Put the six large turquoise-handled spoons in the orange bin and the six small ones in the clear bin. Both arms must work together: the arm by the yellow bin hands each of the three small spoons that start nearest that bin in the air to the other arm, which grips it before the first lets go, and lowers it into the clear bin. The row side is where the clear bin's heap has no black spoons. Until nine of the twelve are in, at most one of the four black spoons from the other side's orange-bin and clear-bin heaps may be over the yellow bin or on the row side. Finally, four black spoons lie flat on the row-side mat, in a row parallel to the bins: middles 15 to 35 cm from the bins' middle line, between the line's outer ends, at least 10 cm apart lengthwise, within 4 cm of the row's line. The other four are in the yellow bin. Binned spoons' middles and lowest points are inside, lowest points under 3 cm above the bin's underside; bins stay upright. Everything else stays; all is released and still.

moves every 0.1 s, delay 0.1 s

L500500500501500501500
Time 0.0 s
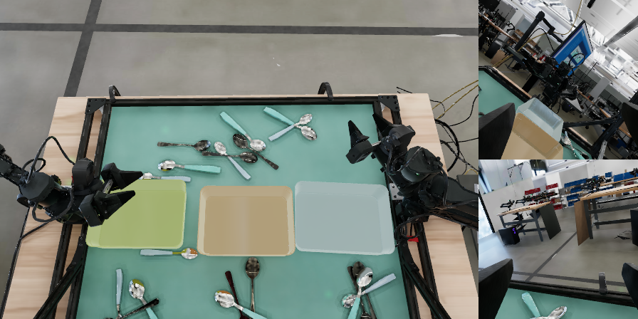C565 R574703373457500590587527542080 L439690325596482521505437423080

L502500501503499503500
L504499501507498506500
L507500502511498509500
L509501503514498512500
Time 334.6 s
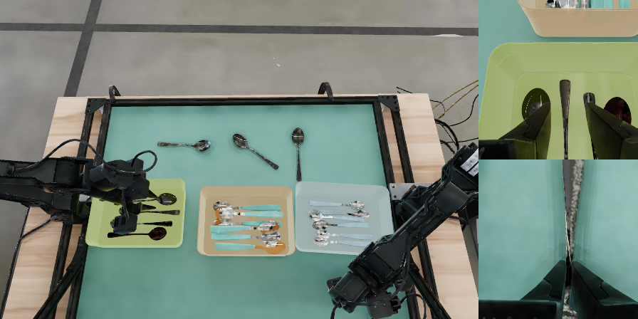C565 R575746269521594474403516482004 L439729326561579502501501400026

R501486500
R500486500500501500496
R500487500500503499496
R500487500501504499496
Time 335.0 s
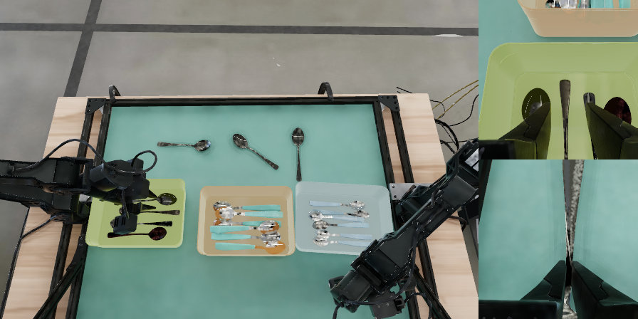C565 R575741269521594474403516483004 L439729326561579502501501400026

R501487501501504499496
R501486500501503499496
R500486500501503499496
R500487501501504499496
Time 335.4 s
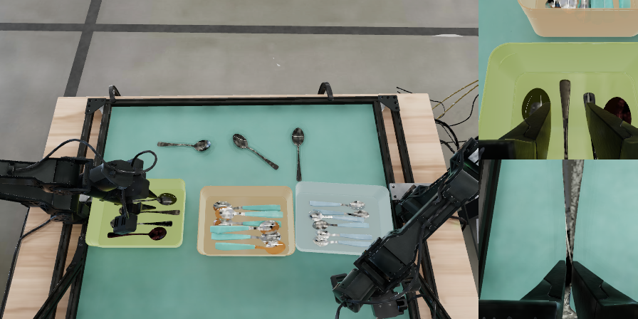C565 R575736269521594474402518488004 L439729326561579502501501400026

R501487501500504499496
R500492500
R500497500
hold
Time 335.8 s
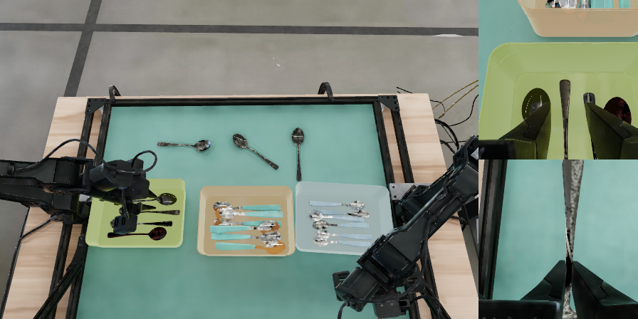C565 R575732269520594473402519492004 L439729326561579502501501400026

hold
R498500501501501500496
R493499505501506500496
R485499512502514500496
R478499519503521500496
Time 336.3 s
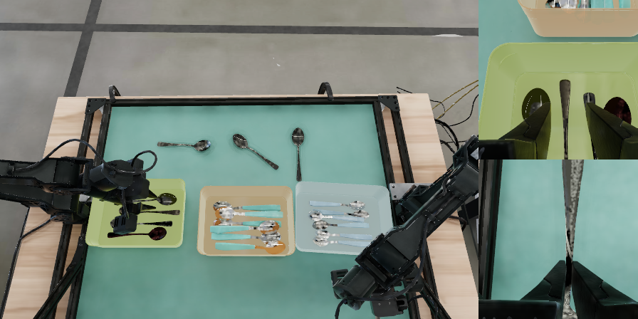C565 R573732271518595473402519500004 L439729326561579502501501400026

R473498525503527500496
R470498532504533500496
R468497540504538500496
R467496547504543500496
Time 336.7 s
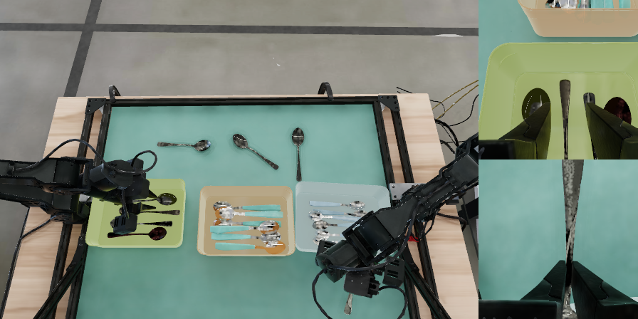C565 R561731284505596473412517544004 L439729326561579502501501400026

R469496554503546500496
R473496560503549499496
R479495566503552500496
R486494569503554500496
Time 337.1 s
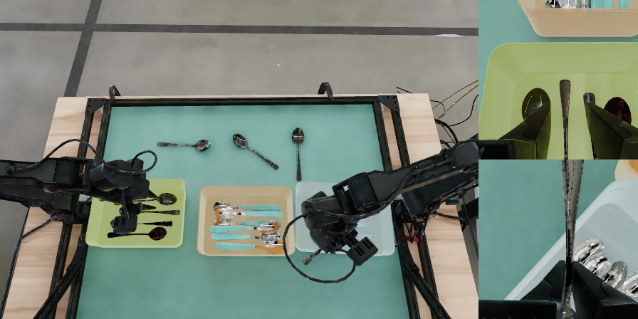C565 R550729307488597480460513590004 L439729326561579502501501400026

R493494571502555501496
R500494572502555502496
R509494570501554502496
R516494567501553503496
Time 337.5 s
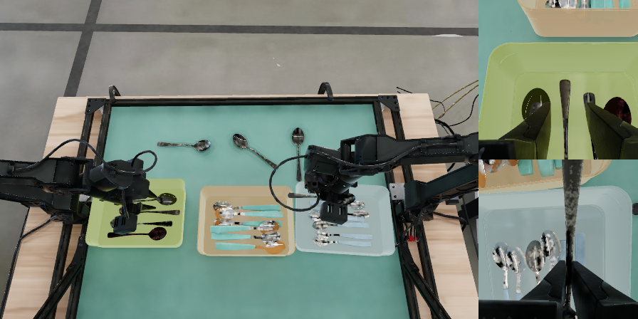C565 R550726335478597498534510593004 L439729326561579502501501400026

R522494562501551503496
R527494557501549504496
R530494550502546504496
R532494543502542504496
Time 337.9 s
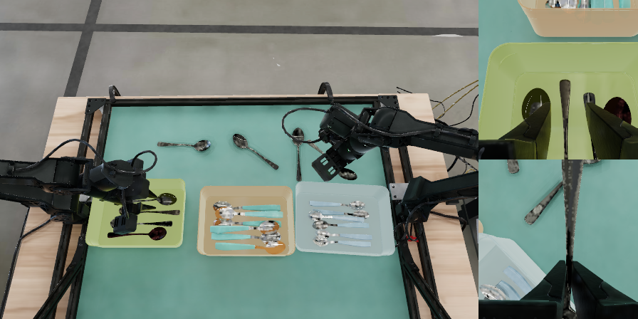C565 R560724357478596517586511550004 L439729326561579502501501400026

R531494536502537504496
R528496529501531504496
R524497521501525503496
R518497515501518502496
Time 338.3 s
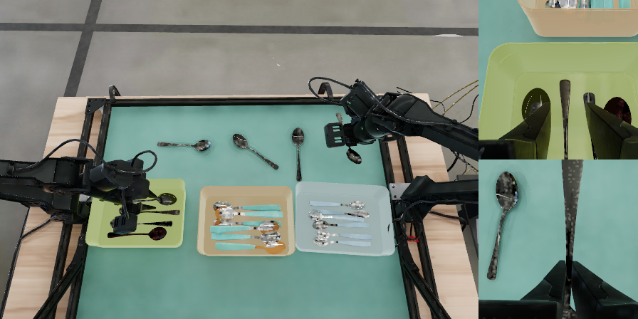C565 R571722369484595528599515508004 L439729326561579502501501400026

R511499508501510501496
R504500503500504500496
hold
hold
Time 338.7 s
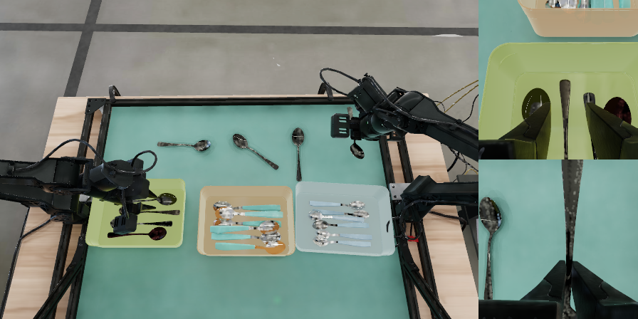C565 R574722371486594530599515499004 L439729326561579502501501400026

hold
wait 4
R499504501
R497515503
R495529505
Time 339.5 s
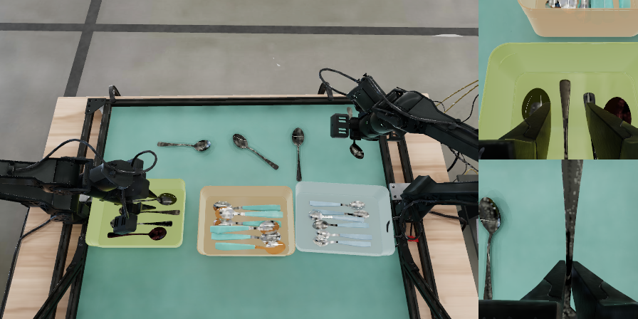C565 R573724372486594530599515499004 L439729326561579502501501400026

R496541505
R498547503
R500547500
R503542497
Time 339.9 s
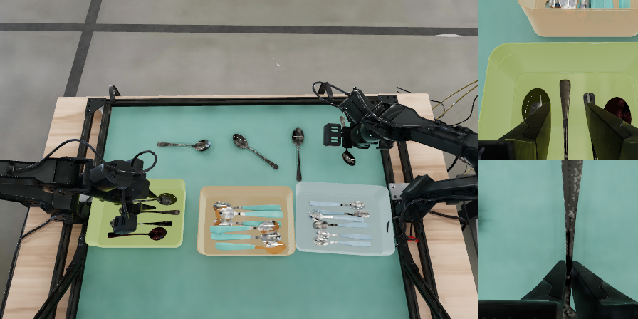C565 R572741373486594530599515499004 L439729326561579502501501400026

R504533495
R504521496
R502508499
R501502500
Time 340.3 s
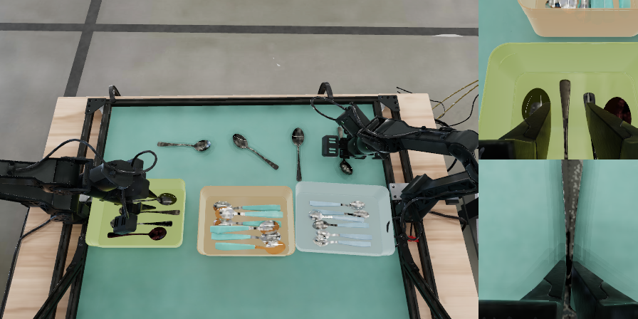C565 R574751371486594530599515499004 L439729326561579502501501400026

hold
hold
hold
R500500500500500500521
R500500500500500500521
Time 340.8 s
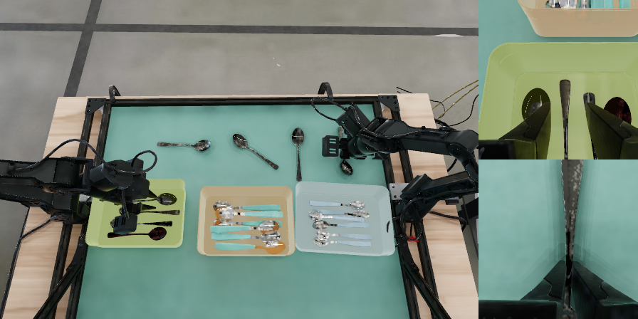C565 R574751371486594530599515499008 L439729326561579502501501400026

R500500500500500500515
hold
hold
hold
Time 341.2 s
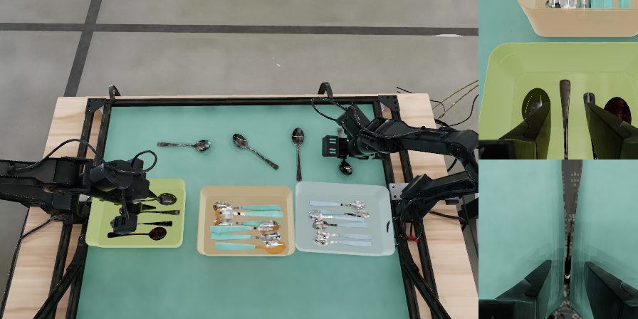C565 R574751371486594530599515499023 L439729326561579502501501400026

hold
R500495499
R500489499
R500486500
R500486500
R500486500
